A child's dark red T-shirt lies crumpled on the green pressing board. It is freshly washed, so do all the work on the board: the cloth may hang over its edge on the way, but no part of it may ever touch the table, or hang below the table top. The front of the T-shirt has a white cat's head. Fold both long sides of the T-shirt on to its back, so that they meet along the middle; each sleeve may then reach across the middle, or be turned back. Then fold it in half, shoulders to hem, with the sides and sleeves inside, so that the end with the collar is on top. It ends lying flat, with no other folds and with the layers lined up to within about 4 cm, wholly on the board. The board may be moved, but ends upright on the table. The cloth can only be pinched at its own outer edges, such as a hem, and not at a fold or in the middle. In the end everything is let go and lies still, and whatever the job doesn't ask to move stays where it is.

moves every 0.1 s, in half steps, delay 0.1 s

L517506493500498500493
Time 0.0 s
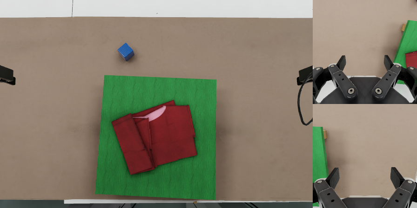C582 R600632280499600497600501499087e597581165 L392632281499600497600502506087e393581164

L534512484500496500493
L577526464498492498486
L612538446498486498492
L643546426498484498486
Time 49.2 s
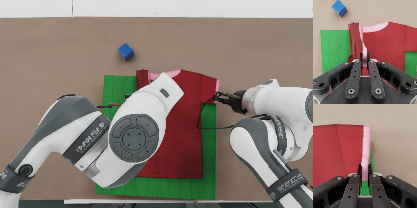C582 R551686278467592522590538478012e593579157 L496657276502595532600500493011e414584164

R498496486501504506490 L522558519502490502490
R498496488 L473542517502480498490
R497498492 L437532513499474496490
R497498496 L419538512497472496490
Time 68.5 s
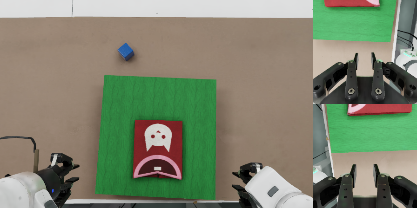C582 R552650214486599506508495600032e623590106 L438650219513599503498503400033e357589121

R484502478489494508500 L518500485492508491500
R484502480489494508500 L518500485492508491500
R487502486491494506500 L512500490495506493500
R493500493494496503500 L507502495497504496500
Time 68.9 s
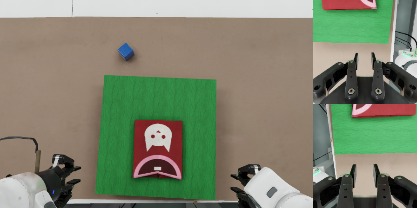C582 R551650211483599502506499600032e623590106 L439650218516599500496501400033e357589121

R496500499 L504502497
hold
hold
hold
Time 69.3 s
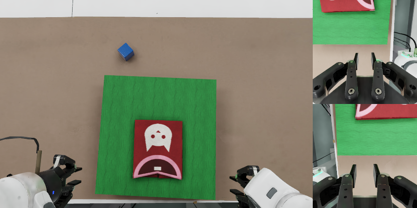C582 R550650211483598501505500600032e623590107 L440650218517599499495500400033e357589121

hold
hold
hold
hold
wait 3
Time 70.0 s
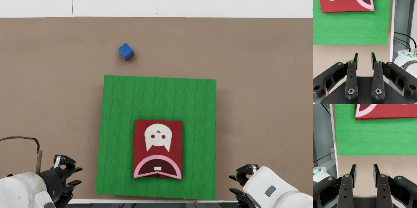C582 R550650211483599501505500600032e622589107 L440650217517599499494500400033e357589121

hold
hold
hold
hold
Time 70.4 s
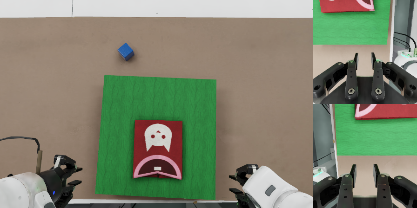C582 R550650211483599501505500600032e622589107 L440650217517599499494500400033e357589121

hold
hold
hold
hold
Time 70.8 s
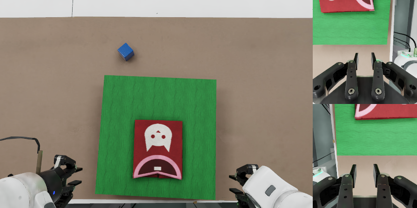C582 R550650211483599501505500600032e622589107 L440650217517599499494500400033e357589121

hold
hold
hold
hold
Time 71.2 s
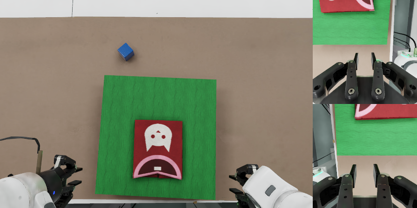C582 R550650211483599501505500600032e622589107 L440650217517599499494500400033e357589121

done
